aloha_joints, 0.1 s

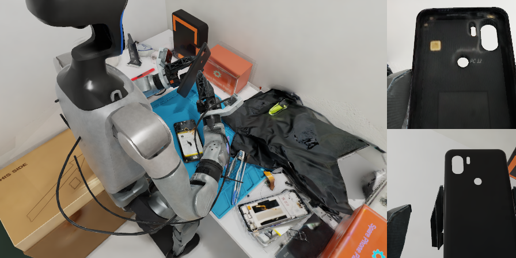R joints -10 -30 21 -9 100 21 38, 264 -22 200, 46 76 45, 51 19 -84, 81. L joints -3 28 -29 -28 -82 -11 -9, 288 34 202, 79 -49 37, -51 -19 84, 76. Camera -104 -393 661, 40 45 -80, 75 -66 0
[-0.046, 0.493, -0.513, -0.490, -1.431, -0.185, -0.158, 0.92, -0.180, -0.528, 0.371, -0.158, 1.751, 0.363, 0.671, 0.99]

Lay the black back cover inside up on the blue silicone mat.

[-0.046, 0.493, -0.513, -0.490, -1.431, -0.185, -0.158, 0.83, -0.173, -0.522, 0.290, -0.171, 1.774, 0.435, 0.645, 1.00]
